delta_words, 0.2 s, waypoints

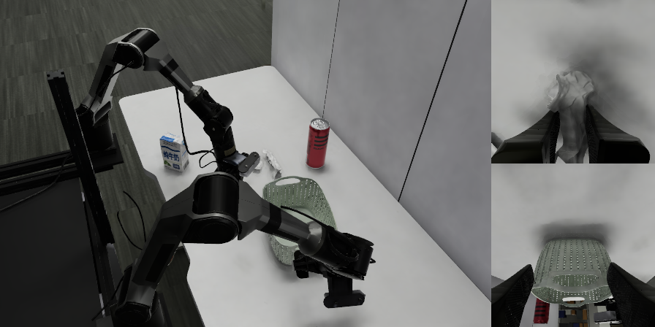R 155 812 593, -9 83 56, -99 1 -17, 79. L -35 899 894, 15 98 -12, -63 0 -78, 26. Camera 912, 0 67 75, 100 0 0

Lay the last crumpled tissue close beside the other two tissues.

R right 0 tipaway 0 open 1 L up 22 away 4 tipleft 1 close 26
